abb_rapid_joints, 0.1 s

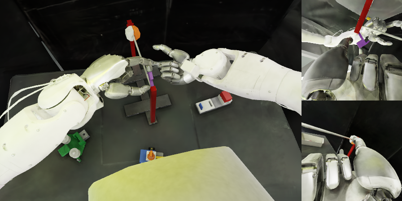R joints 100 -36 -33 74 73 0 -23, 590 -47 245, 44 86 26, 12 -35 93, 52, tips -55 -65 201, -52 -127 200, -27 -77 97, -7 -79 92, 11 -86 82. L joints 74 -53 14 106 -77 -3 4, 450 -4 331, 0 -80 -60, 91 -25 34, 37, tips -50 70 197, -50 118 196, -27 78 98, -5 80 93, 13 86 84. Camera 171 32 800, 41 -7 -91, -17 -99 0
T_ROB_R: MoveAbsJ [100.2,-35.5,-32.9,74.0,73.0,0.2,-23.0], vmax, fine, tool0;
T_ROB_R: g_MoveTo 51.7;
T_ROB_R: Set_thumb [-55.4,-64.8,201.0];
T_ROB_R: Set_index [-51.6,-126.7,200.4];
T_ROB_R: Set_middle [-27.2,-76.9,96.7];
T_ROB_R: Set_ring [-7.4,-79.1,91.7];
T_ROB_R: Set_little [11.3,-86.3,81.5];
T_ROB_L: MoveAbsJ [73.9,-53.2,14.4,105.6,-77.2,-2.8,4.1], vmax, fine, tool0;
T_ROB_L: g_MoveTo 36.8;
T_ROB_L: Set_thumb [-50.4,70.2,196.5];
T_ROB_L: Set_index [-50.2,117.6,196.3];
T_ROB_L: Set_middle [-26.6,77.9,98.5];
T_ROB_L: Set_ring [-5.5,79.6,93.5];
T_ROB_L: Set_little [12.5,85.5,84.1];

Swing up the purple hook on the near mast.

T_ROB_R: g_MoveTo 54.4;
T_ROB_R: Set_thumb [-55.4,-64.9,201.0];
T_ROB_R: Set_index [-51.5,-126.5,200.4];
T_ROB_R: Set_ring [-7.5,-79.2,91.5];
T_ROB_L: MoveAbsJ [73.9,-54.1,14.2,107.4,-79.4,-4.3,3.7], vmax, fine, tool0;
T_ROB_L: g_MoveTo 35.6;
T_ROB_L: Set_thumb [-50.4,70.1,196.6];
T_ROB_L: Set_index [-50.2,117.5,196.3];
T_ROB_L: Set_ring [-5.4,79.5,93.6];
